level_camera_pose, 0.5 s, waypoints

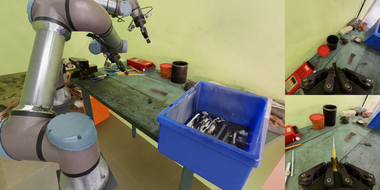R -112 414 1081, 56 83 3, 10 -4 -99, 11. L 43 208 1164, 43 90 -3, -8 0 -100, 0. Camera 503, 0 48 88, 100 -1 0
R472604520556583503510496401011 L511552541543590497492500400000

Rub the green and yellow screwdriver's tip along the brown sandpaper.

R492603509545589491536473410000
